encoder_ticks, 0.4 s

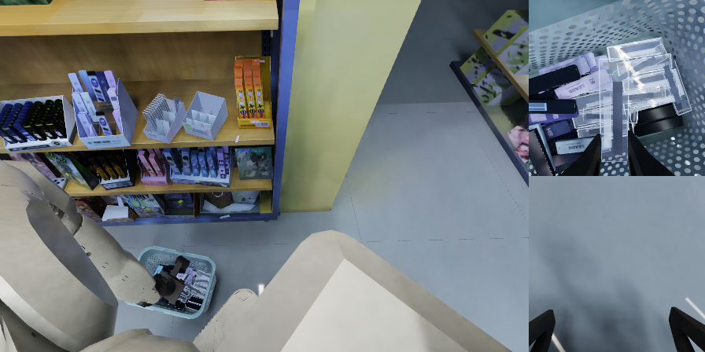R joints -15 -7 3 7 0 29 0, 473 -328 52, 77 -6 -63, 3 -99 13, 89. L joints -6 63 -84 -83 92 -18 -21, 36 437 138, 27 5 -96, 18 -98 0, 20. Torso joints -613. Base. Head 40 58. Camera 106 86 1156, 41 35 -84, 65 -76 0
1876,1968,2084,2129,2050,2374,2053,89,1984,2767,1088,1101,3092,1838,1812,20,-613,0,0,2048,2506,2711

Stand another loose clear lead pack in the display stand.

1876,1968,2084,2129,2050,2374,2053,89,1982,2765,1087,1100,3091,1837,1812,10,-613,0,0,2048,2506,2711
